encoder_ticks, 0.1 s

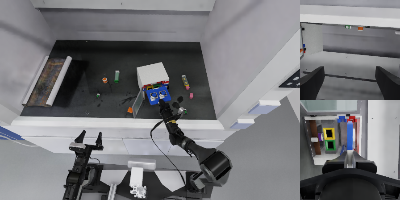R joints 38 90 -36 20 -49 79, 378 -80 142, 93 38 -2, 2 -1 100, 9. L joints -4 0 3 -1 8 -3, 187 283 90, 99 -8 -7, 7 100 -7, 86. Camera -86 -37 940, 51 2 -86, 6 -100 1
2482,3069,1642,2272,1490,2948,9,2008,2044,2078,2038,2136,2012,86

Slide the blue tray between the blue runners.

2484,3114,1649,2259,1426,2961,0,2008,2044,2078,2038,2136,2012,86
